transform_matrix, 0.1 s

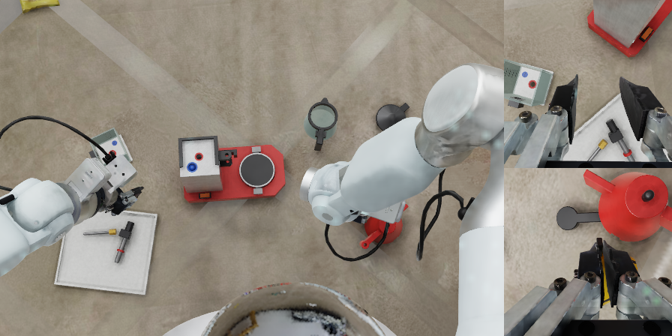R 356 -254 79, 11 -38 -92, -87 41 -27, 5. L 430 213 164, 33 -35 -88, -82 -57 -8, 35. Camera 102 24 1435, 25 -3 -97, -11 -99 0
right matrix: -0.476 -0.873 0.107 0.356 -0.832 0.407 -0.377 -0.254 0.286 -0.268 -0.920 0.079; gripper: 0.005
left matrix: 0.473 -0.816 0.332 0.430 -0.741 -0.573 -0.351 0.213 0.476 -0.080 -0.876 0.164; gripper: 0.035

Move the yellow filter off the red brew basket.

right matrix: -0.366 -0.925 0.104 0.358 -0.902 0.325 -0.284 -0.248 0.229 -0.198 -0.953 0.078; gripper: 0.000
left matrix: 0.473 -0.816 0.332 0.430 -0.742 -0.572 -0.350 0.213 0.476 -0.081 -0.876 0.164
